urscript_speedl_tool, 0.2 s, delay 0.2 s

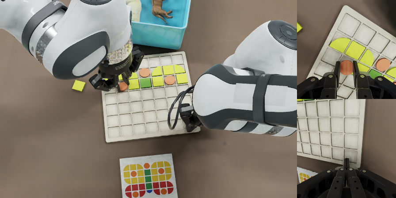R 95 841 363, -36 93 -4, 92 37 13, 0. L -64 840 472, 6 100 6, 79 -8 60, 24. Camera 860, 0 89 46, 100 0 0

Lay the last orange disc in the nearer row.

speedl(in_tool([0.000, 0.000, 0.000, 0.00, 0.00, 0.00]), a=5) # right
rq_move(254) # right
speedl(in_tool([0.014, 0.018, -0.007, 0.00, 0.00, 0.00]), a=5) # left
rq_move(254) # left
